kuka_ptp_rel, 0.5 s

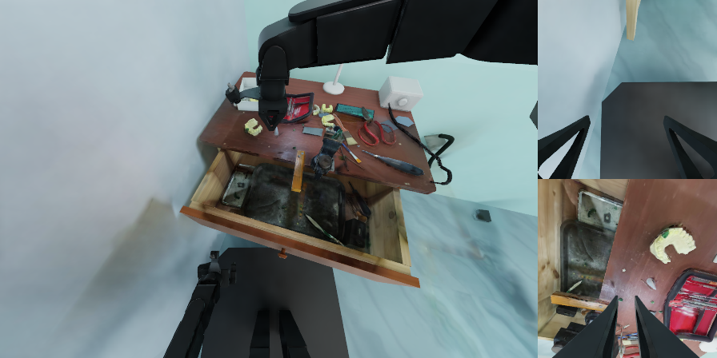R joints -96 11 109 -80 -91 25 72, 567 15 88, 1 1 -100, 100 4 1, 22. L joints -34 -4 -1 80 3 0 -15, 221 224 -363, 50 0 -86, -1 -100 -1, 99. Torso joints 140. Base. Camera 219 24 382, 50 0 -87, -1 -100 0

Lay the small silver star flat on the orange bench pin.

R: PTP_REL {A1 2.15, A2 -1.98, A3 3.23, A4 1.69, A5 2.21, A6 1.00, A7 -3.73}
R: GRIP(21.5)
